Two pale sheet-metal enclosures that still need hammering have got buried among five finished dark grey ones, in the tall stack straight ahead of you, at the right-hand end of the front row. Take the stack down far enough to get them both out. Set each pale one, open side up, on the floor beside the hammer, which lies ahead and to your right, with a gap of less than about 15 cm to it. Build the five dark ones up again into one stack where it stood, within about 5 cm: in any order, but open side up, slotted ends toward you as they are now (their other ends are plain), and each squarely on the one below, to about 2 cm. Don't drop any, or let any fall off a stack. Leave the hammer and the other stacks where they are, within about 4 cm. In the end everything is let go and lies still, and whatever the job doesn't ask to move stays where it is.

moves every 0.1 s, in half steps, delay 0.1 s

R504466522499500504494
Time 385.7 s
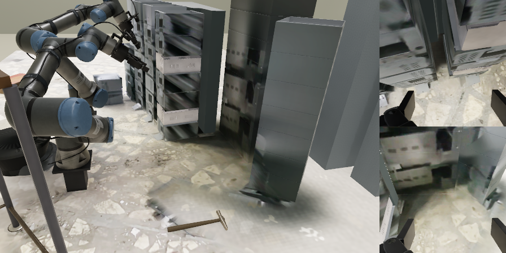C527 R455587570582554521527497404088 L425587684547587513523502403088

R508432544498498508494
R514392568496498513487
R514380577498496516493
R516372582498496516486
R514372581498496514493
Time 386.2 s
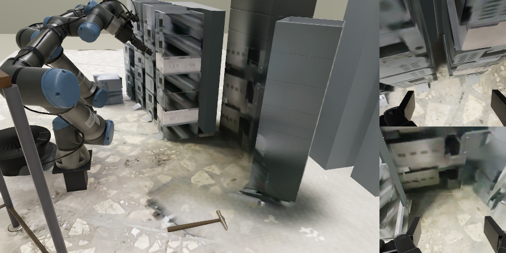C527 R458564584575562521529498404075 L425587684547587513523502403088

R514372581496496515485
R514372581496496515492
R518378584496496515485
R517380588498498516492
R520390599498498516489
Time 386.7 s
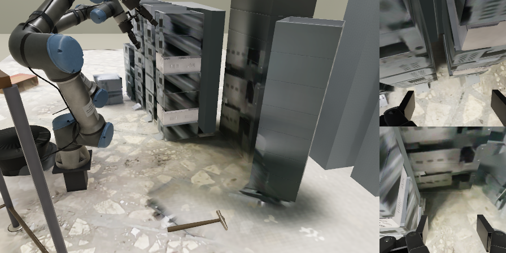C527 R461538601568570522532499405056 L425587684547587513523502403088

R521398610496496515500
R525424626497496510500
R526444636498498506500
R525478630
R522494621
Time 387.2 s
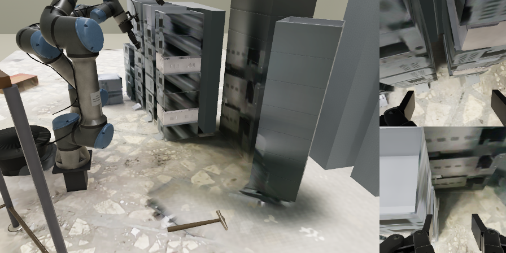C527 R466519629561576522533500406048 L425587684547587513523502403088

R513504570
R506502531
hold
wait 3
R530520511
R561544526500498500500
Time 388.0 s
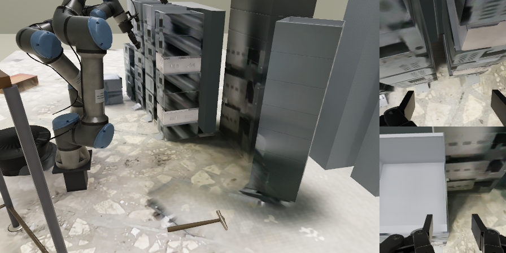C527 R470519641561576522533500406048 L425587684547587513523502403088

R591566538
R596572544499496502500
R585564539499498502488
R570554532499498502488
R551540525498500499483
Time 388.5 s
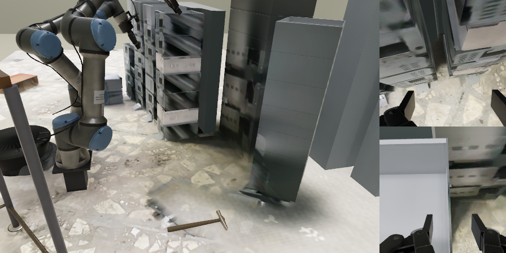C527 R489533649560577523535501406037 L425587684547587513523502403088

R542534520498500499494
R523520513498500499464
R513512506500500500469
R501504502500500500470
R501504502500500500487
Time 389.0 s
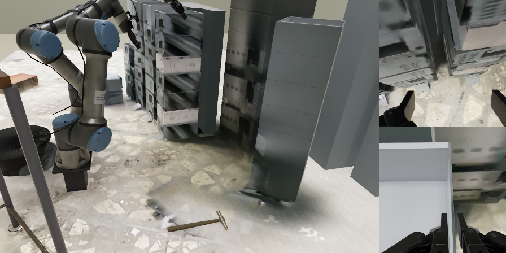C527 R495537652560577522535500406009 L425587684547587513523502403088

hold
hold
R500488500503500503500
R500476500507500504496
R499452502508500502496
R499440502506500502496
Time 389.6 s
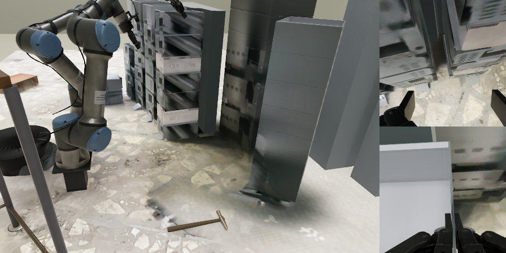C527 R494534652559577525535503406005 L425587684547587513523502403088

R499454502
R501482502
hold
hold
hold
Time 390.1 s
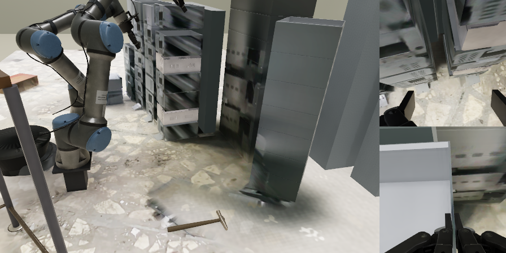C527 R494528652558577525535504406005 L425587684547587513523502403088

hold
R513492460
R527488420
R540484374
R543480363
R548486354
R548492354
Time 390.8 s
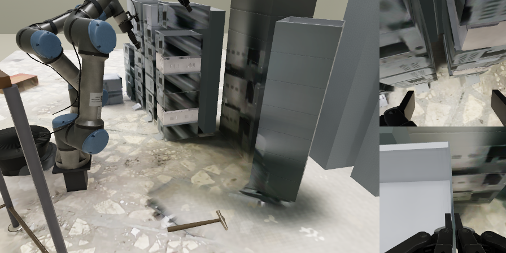C527 R503526627558577525535504406005 L425587684547587513523502403088

R547510355
R545522357
R542554368
R537576377
R530608401
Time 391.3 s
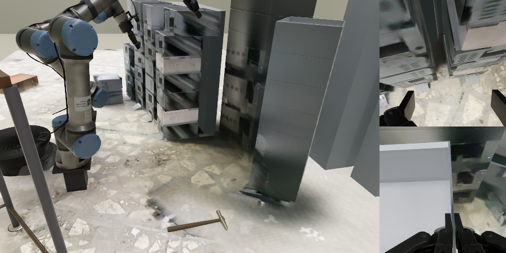C527 R513532598558577525535504406005 L425587684547587513523502403088

R524618415
R518634437
R515638446
R511644460
R508646465
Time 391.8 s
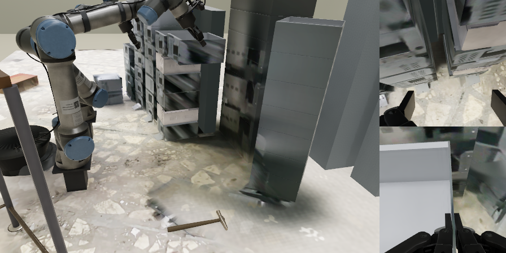C527 R519566580558577525535504406005 L425587684547587513523502403088

R506648473
R505648476
R505648481
R505652483
R504654487
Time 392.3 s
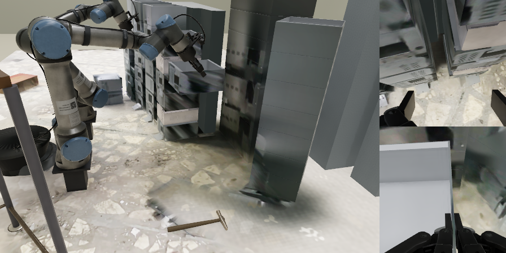C527 R520600575559577526535505406005 L425587684547587513523502403088

R501656488
R502654492
R502654492
R502654494
R500654494
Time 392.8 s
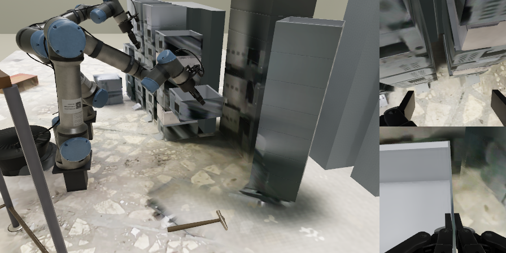C527 R521635573559577526535505406005 L425587684547587513523502403088

R499656496
R499656496
R499656498
R499656498
R499650498
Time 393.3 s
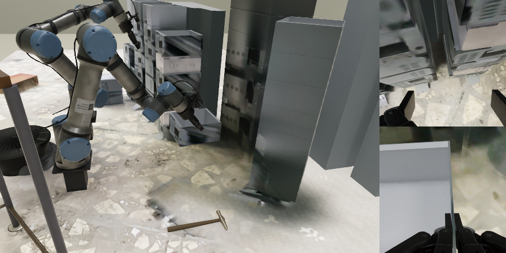C527 R521671572559577526535505406005 L425587684547587513523502403088

R497644497
R496618499
R496598499
R498570499
R499556502
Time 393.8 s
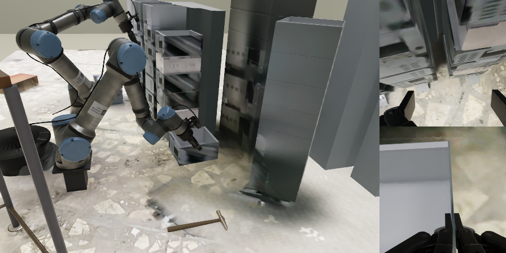C527 R521696572558577526535505406005 L425587684547587513523502403088

R499538502497500497496
R500530500495500496496
R500516500
R500508500
hold
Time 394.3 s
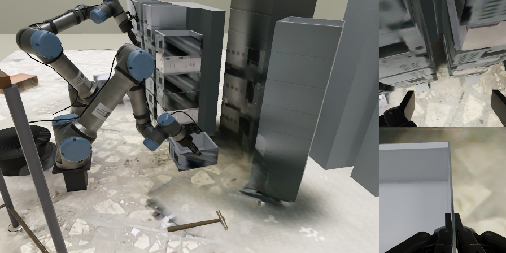C527 R521703572560576524535502406005 L425587684547587513523502403088

hold
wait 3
R498500499499500502540
R498500499499500502540
R479464492500500500540
R464422488501500498530
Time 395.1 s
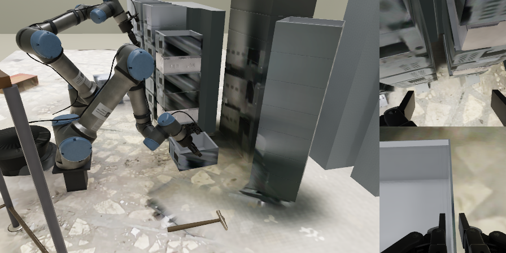C527 R521703572559577524535502406024 L425587684547587513523502403088

R448380487498500499517
R446368493
R448356506
R453356518
R458354532
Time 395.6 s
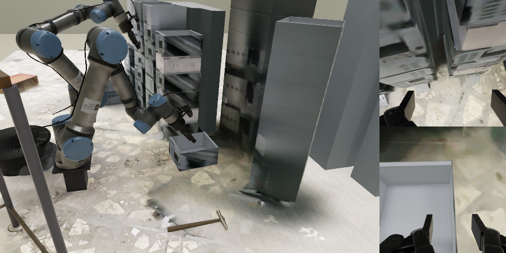C527 R510676571559577523535501406048 L425587684547587513523502403088

R461356535
R463358542
R467356545
R467356549
R469356549
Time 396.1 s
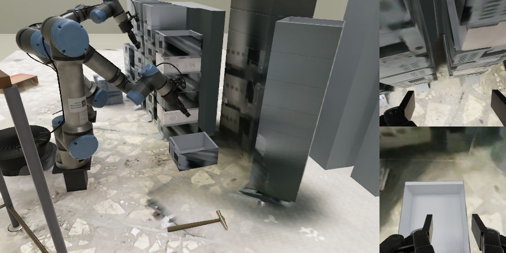C527 R500640581559577523535501406048 L425587684547587513523502403088

R471358552
R470360554
R471360556
R471360556
R471360558
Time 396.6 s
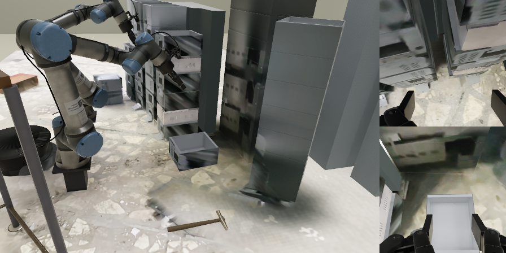C527 R494608594559577523535501406048 L425587684547587513523502403088

R470362560
R471366565499500498500
R471366565
R468368570
R467372572
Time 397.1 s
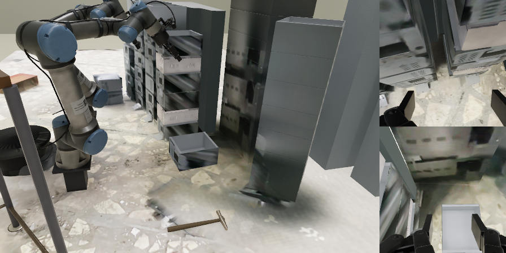C527 R488579608560577523535500406048 L425587684547587513523502403088

R463378579
R460382582
R448400595
R439414605
R435446604
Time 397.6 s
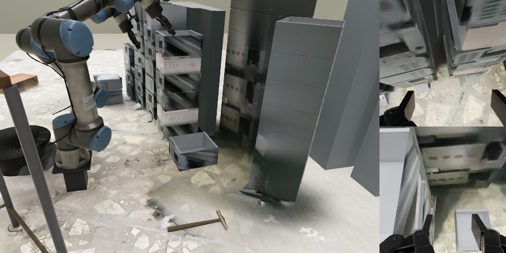C527 R478553627560577523535500406048 L425587684547587513523502403088

R440464595
R464486554
R486494521
hold
hold
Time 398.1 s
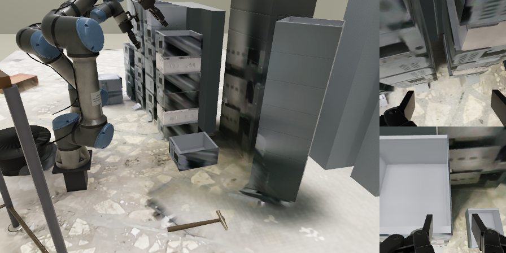C527 R469546642560577523535500406048 L425587684547587513523502403088

R531522509
R563546520
R591568532
R595572533
R585566530499498502488
R570556524499498502488
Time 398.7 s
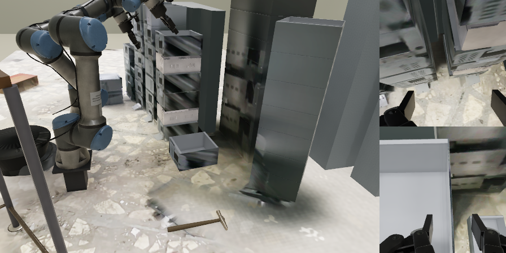C527 R484558648560576523535500406048 L425587684547587513523502403088

R551540517500500500483
R540530513500500500494
R523518507500500500464
R512512503500500500469
R504502501500500500470
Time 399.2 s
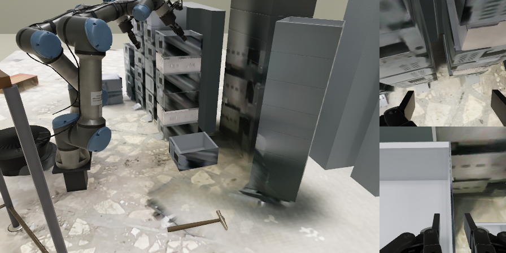C527 R494565651560577523536500407018 L425587684547587513523502403088

R502502501498500499483
hold
hold
R500488500504500501500
R500474500507500504496
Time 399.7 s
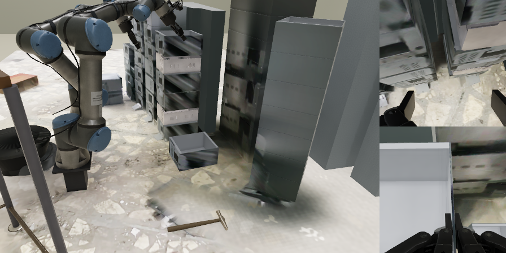C527 R495565651560577523536500407005 L425587684547587513523502403088

R500452500508500502496
R500436500506500502496
R500454500
R500478500
hold
